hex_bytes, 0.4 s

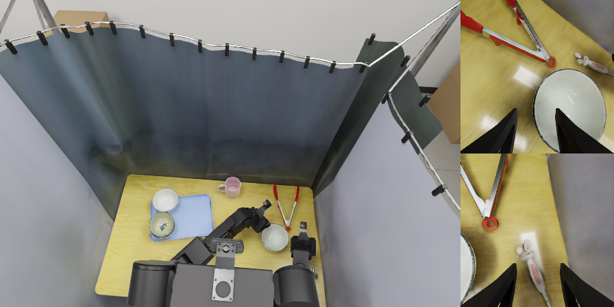R 362 1253 404, 34 76 55, 94 -28 -20, 45. L 192 1247 486, 65 74 17, 50 -25 -83, 40. Camera 1357, 2 82 57, 100 -2 0

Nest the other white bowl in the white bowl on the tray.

8008008008008008008E17FE80280780080080097C
